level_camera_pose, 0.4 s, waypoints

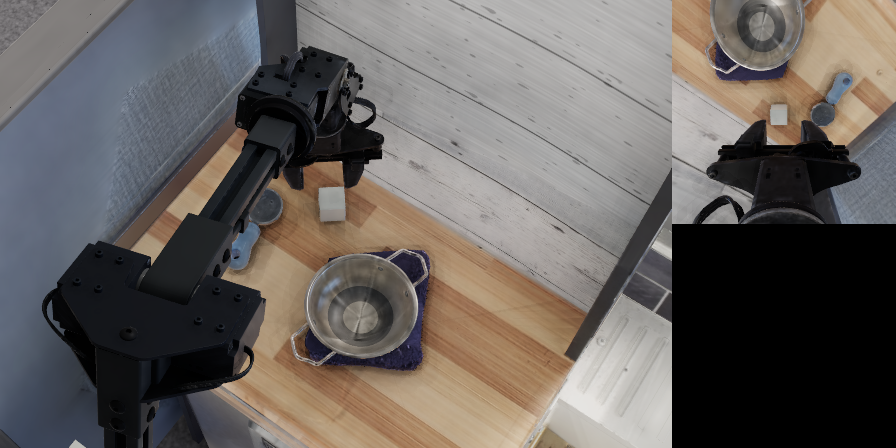R -11 767 444, 0 100 5, -100 1 -5, 35. Camera 858, 0 89 46, 100 0 0
R497692361500600505400501495035

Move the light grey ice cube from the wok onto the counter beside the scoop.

R497692360500600503400500495035
